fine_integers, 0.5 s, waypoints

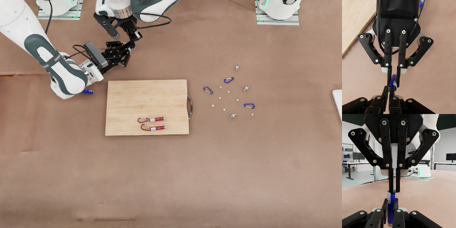R 256 -146 85, -63 77 1, 77 63 -1, 13. L 253 -134 121, -2 4 -100, -76 -64 -1, 7. Camera 872 23 1030, -32 0 -95, -1 100 0
25613,-14617,8520,-6939,-14478,-6862,1274,25312,-13411,12124,-28262,13144,556,717

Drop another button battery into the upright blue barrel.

25507,-14660,8605,-6892,-14532,-6841,0,24892,-13649,12959,-28266,13300,628,0
